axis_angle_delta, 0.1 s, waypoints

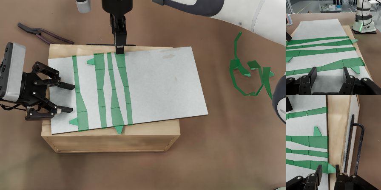R 424 -9 234, -37 -5 -93, 92 13 -37, 31. L 270 112 229, -1 -86 -50, -100 1 0, 57. Camera 0 1 917, 38 -10 -92, -2 -100 10

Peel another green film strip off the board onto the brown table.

right position: 0.1 -0.1 -0.3; rotation: -0.71 0.33 0.62 0.4; gripper: 3.1
left position: -0.5 0.6 -1.2; rotation: 0.99 -0.04 -0.12 2.3; gripper: 5.6
